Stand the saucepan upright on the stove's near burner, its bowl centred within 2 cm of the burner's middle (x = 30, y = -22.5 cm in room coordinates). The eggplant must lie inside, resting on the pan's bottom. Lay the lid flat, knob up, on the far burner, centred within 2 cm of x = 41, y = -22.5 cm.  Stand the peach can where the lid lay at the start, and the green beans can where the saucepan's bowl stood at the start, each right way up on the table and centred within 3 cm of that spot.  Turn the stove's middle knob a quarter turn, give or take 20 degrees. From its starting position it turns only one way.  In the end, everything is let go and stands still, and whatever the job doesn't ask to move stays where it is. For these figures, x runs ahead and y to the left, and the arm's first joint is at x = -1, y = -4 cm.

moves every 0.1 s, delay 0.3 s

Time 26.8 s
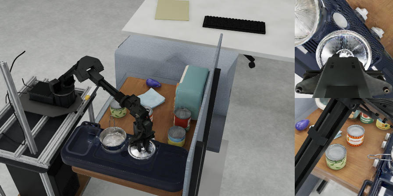C542 R496730434500600499412500453027

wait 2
R500488502
R500475503
R501473521500504500500
R500479538499508500500
R497484554499514499500
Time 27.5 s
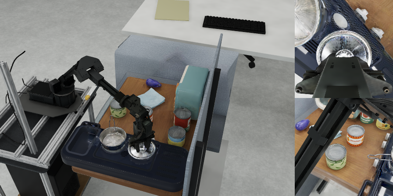C542 R495728434499600500412499453027

R500490566498517498500
R499492570499520499500
R498493570498522499500
R499494564498521499500
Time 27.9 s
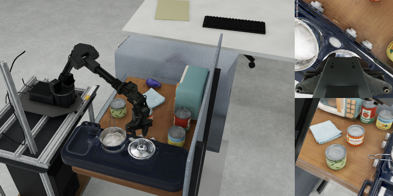C542 R492724451498600501403499474027

R499495560499521499500
R499501546499519499500
R500506538499516498500
R500511523499509499500
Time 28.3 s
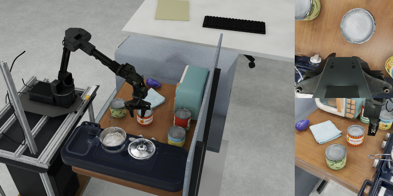C542 R490723475499600501401498513027

R500513513499503500500
R500509505
R500503502
hold
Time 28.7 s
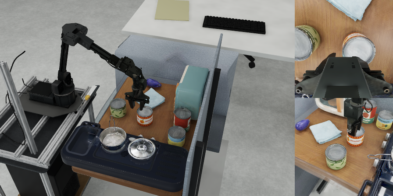C542 R490726485500600500404500529027

hold
hold
hold
hold
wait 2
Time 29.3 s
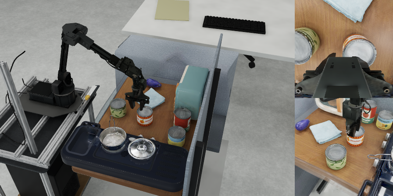C542 R490726485500600500404500529027

hold
R500508501
R500515502
R499515502
R499513501
R499508500500500500473
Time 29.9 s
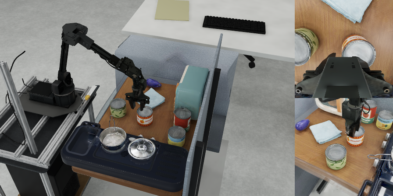C542 R491728485502600499404502529027

R499504500500500500473
R500501500500501500486
R499501500500500501495
R499501500501500501495
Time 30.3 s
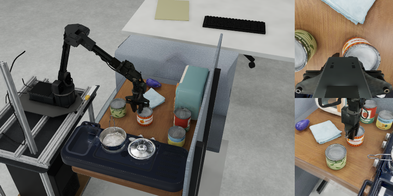C542 R491732486502600499404502529006

R499500499501500500495
R500492499
R501483500
R501481499
R499484499
R502487499
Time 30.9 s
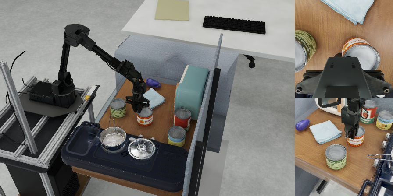C542 R490731486500600500404500529006

R501492498
R501495499
R500495499
R500495499
